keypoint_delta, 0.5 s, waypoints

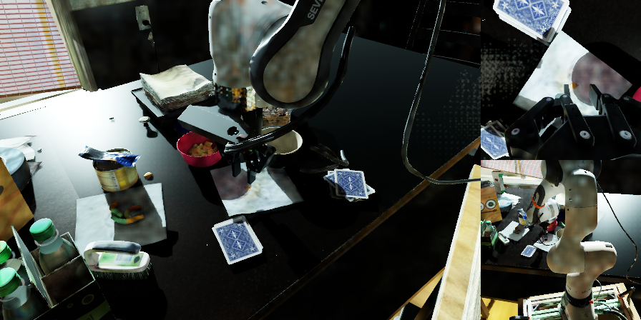R -7 430 517, 0 100 1, -80 -1 61, 34. Camera 480, -2 61 80, 100 3 0

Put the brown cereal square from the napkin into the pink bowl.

R501541503497500498509501498
